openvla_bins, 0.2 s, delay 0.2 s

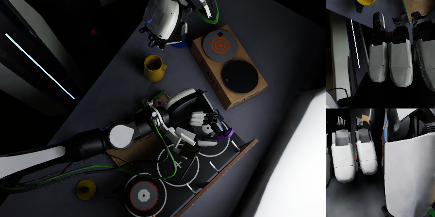R 129 68 656, 59 64 49, -51 77 -39, 15, tips 45 91 67, 47 51 72, 22 74 7, 36 73 -8, 46 74 -26. L 33 -215 721, -14 -23 96, -56 82 11, 91, tips 43 -127 68, 42 -7 73, 24 -71 8, 36 -69 -6, 50 -67 -21. Camera 833, 0 -28 -96

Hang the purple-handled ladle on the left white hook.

124 132 127 119 118 128 0 128 128 128 128 128 128 128 128 128 128 128 128 128 128 128 128 128 128 128 128 128 250 128 128 128 128 128 128 128 128 128 128 128 128 128 128 128
